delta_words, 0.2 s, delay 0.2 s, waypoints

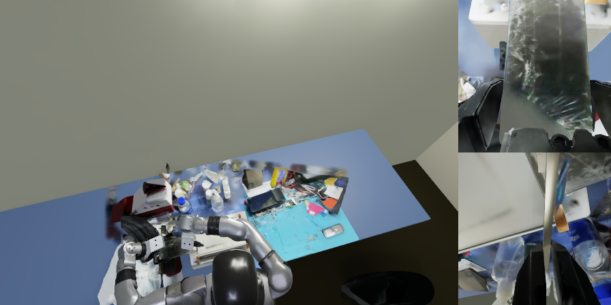R -161 1010 329, 3 96 29, -99 -1 14, 6. L -270 1045 241, 66 73 18, 25 1 -97, 72. Camera 1150, -2 82 56, 100 2 0

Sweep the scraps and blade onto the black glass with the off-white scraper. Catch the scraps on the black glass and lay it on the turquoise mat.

R right 2 up 9 away 4 tipaway 1 cw 1 close 6 L away 1 tipaway 0 close 13
